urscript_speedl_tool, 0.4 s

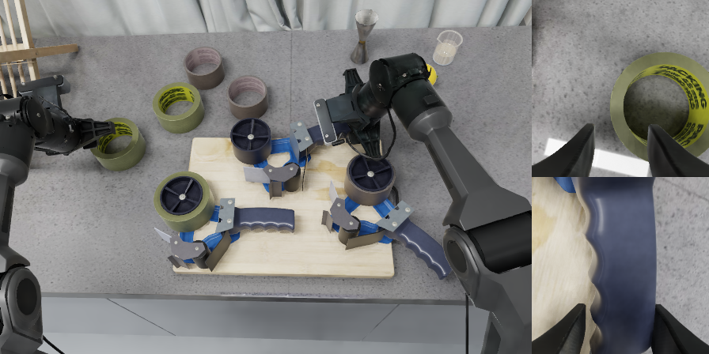R 110 663 457, -18 94 28, -20 -32 93, 41. L -384 632 429, -7 90 44, 99 0 17, 35. Camera 722, -6 88 47, 100 7 0

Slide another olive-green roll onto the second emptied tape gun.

speedl(in_tool([0.000, 0.000, 0.000, 0.00, 0.00, 0.00]), a=5) # right
rq_move(192) # right
speedl(in_tool([0.000, -0.002, 0.082, 0.00, 0.00, 0.00]), a=5) # left
rq_move(169) # left
